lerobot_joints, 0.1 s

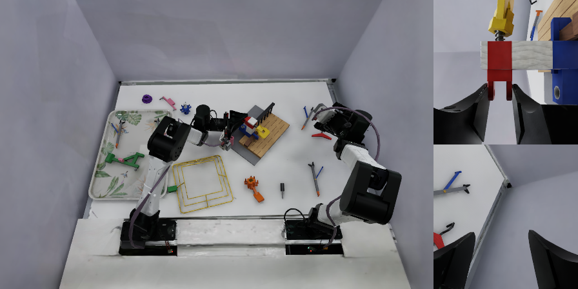R joints -22 81 40 23 -25 -70, 416 -421 185, 95 8 -30, 31 -45 84, 68. L joints -26 139 77 60 68 92, 441 -69 112, -7 -100 0, 0 0 -100, 27. Camera -173 54 959, 50 0 -87, -1 -100 0
{"right_j1.pos": -21.6, "right_j2.pos": 81.1, "right_j3.pos": 39.9, "right_j4.pos": 22.7, "right_j5.pos": -25.1, "right_j6.pos": -69.5, "right_grip.pos": 82, "left_j1.pos": -26.1, "left_j2.pos": 138.8, "left_j3.pos": 77.4, "left_j4.pos": 60.4, "left_j5.pos": 67.8, "left_j6.pos": 91.9, "left_grip.pos": 32}

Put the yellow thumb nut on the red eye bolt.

{"right_j1.pos": -23.1, "right_j2.pos": 80.9, "right_j3.pos": 31.4, "right_j4.pos": 40.1, "right_j5.pos": -27.6, "right_j6.pos": -77.9, "right_grip.pos": 84, "left_j1.pos": -26.3, "left_j2.pos": 139.0, "left_j3.pos": 77.9, "left_j4.pos": 59.8, "left_j5.pos": 68.2, "left_j6.pos": 92.0, "left_grip.pos": 0}
